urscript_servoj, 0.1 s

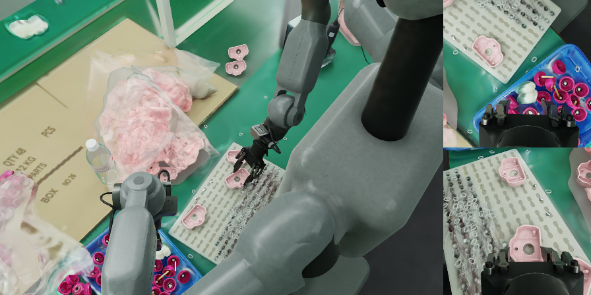R joints 31 59 -123 118 80 -3 19, 281 -23 34, 12 48 -87, 97 -26 -1, 55. L joints -3 -15 60 -120 21 1 72, 313 308 133, 0 0 -100, -70 71 0, 58. Camera -13 417 1108, 33 -39 -86, -77 -64 0
servoj([0.5379, 1.0345, -2.1458, 2.0531, 1.3953, -0.0550, 0.3250]) # right
rq_move(99) # right
servoj([-0.0602, -0.2549, 1.0504, -2.0859, 0.3735, 0.0249, 1.2535]) # left
rq_move(90) # left

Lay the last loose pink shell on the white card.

servoj([0.5375, 1.0334, -2.1458, 2.0531, 1.3950, -0.0550, 0.3256]) # right
rq_move(200) # right
rq_move(88) # left
